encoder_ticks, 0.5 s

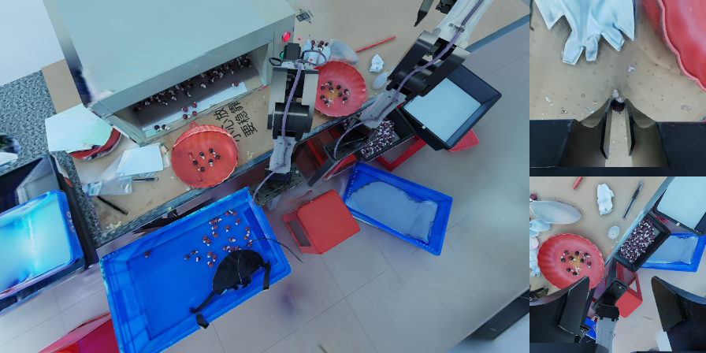R joints -65 85 110 -87 -6 -10, 127 -416 316, 28 -38 -88, -80 -60 0, 87. L joints -36 100 57 -26 9 23, 268 -44 29, 19 -34 -92, -88 -48 -1, 17. Camera -130 302 798, 22 -13 -97, -50 -86 0
1309,3017,3301,1053,1985,1931,87,1634,3180,2698,1748,2151,2311,17

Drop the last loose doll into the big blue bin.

1309,3017,3301,1053,1985,1931,87,1851,2851,2545,1508,2204,2421,3
